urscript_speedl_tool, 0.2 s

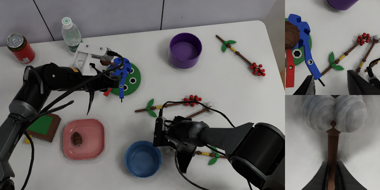R 143 1000 190, 23 97 -4, 15 1 99, 7. L -93 805 350, 54 78 33, 83 -43 -35, 37. Camera 1018, 0 94 35, 100 0 0

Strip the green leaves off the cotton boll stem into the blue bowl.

speedl(in_tool([-0.014, 0.001, -0.061, 0.00, 0.00, 0.00]), a=5) # right
rq_move(255) # right
speedl(in_tool([0.000, 0.000, 0.000, 0.00, 0.00, 0.00]), a=5) # left
rq_move(169) # left
